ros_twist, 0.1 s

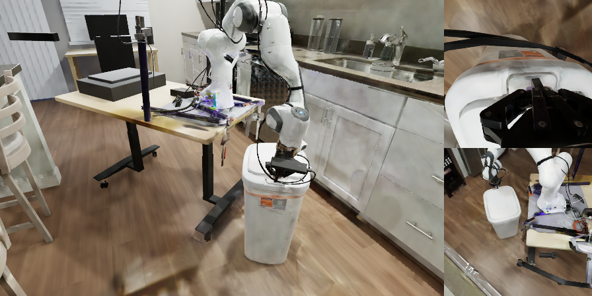R 438 -276 -332, -19 9 -98, -91 -38 15, 0. Camera 689 -1147 314, -45 75 -49, 86 52 0

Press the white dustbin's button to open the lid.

twist: {linear: {x: 0.000, y: 0.000, z: 0.000}, angular: {x: 0.00, y: 0.00, z: 0.00}}
gripper: {position: 0.000}
